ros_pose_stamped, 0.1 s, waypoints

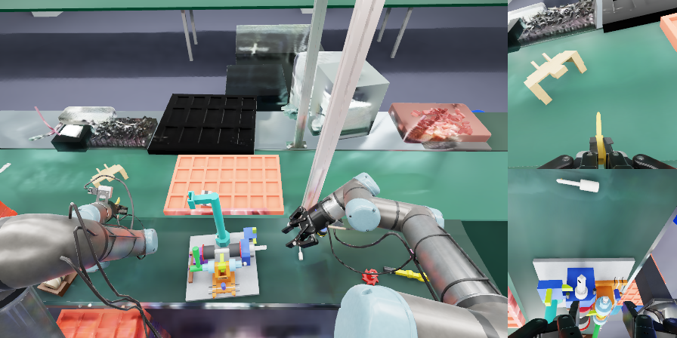R 388 -77 163, -20 69 -70, -97 -21 7, 50. L 530 592 88, 64 24 -73, 7 -96 -26, 9. Camera -59 10 974, 68 4 -73, 5 -100 0
right_pose: {position: {x: 0.3883, y: -0.0770, z: 0.1626}, orientation: {x: -0.709, y: 0.589, z: 0.322, w: 0.216}}
right_gripper: {position: 0.0503}
left_pose: {position: {x: 0.5297, y: 0.5918, z: 0.0883}, orientation: {x: -0.930, y: 0.014, z: -0.341, w: 0.134}}
left_gripper: {position: 0.0091}

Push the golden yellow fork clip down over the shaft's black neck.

right_pose: {position: {x: 0.3879, y: -0.0767, z: 0.1628}, orientation: {x: -0.709, y: 0.589, z: 0.322, w: 0.216}}
right_gripper: {position: 0.0499}
left_pose: {position: {x: 0.5205, y: 0.5763, z: 0.1033}, orientation: {x: -0.930, y: 0.072, z: -0.328, w: 0.147}}
left_gripper: {position: 0.0000}
